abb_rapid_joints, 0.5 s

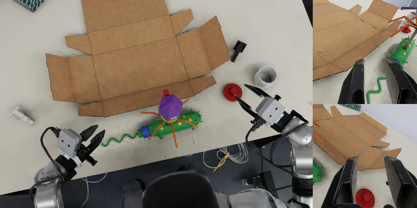R joints 15 -45 -39 -32 35 22 46, 262 -231 186, 84 49 -22, 54 -77 34, 31. L joints -1 47 23 -29 -48 47 -47, 264 147 131, 58 -76 -29, -74 -64 21, 21. Camera 76 37 933, 27 -6 -96, -23 -97 0
T_ROB_R: MoveAbsJ [14.8,-45.2,-39.3,-31.7,34.6,22.1,46.3], vmax, fine, tool0;
T_ROB_R: g_MoveTo 30.9;
T_ROB_L: MoveAbsJ [-0.8,47.1,23.2,-28.8,-47.8,46.9,-47.1], vmax, fine, tool0;
T_ROB_L: g_MoveTo 20.7;

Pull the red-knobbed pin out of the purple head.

T_ROB_R: MoveAbsJ [-0.2,-38.0,-20.5,-24.1,9.1,-19.0,48.8], vmax, fine, tool0;
T_ROB_R: g_MoveTo 29.7;
T_ROB_L: MoveAbsJ [-35.4,52.1,14.8,-32.5,-69.5,69.3,-35.8], vmax, fine, tool0;
T_ROB_L: g_MoveTo 19.9;
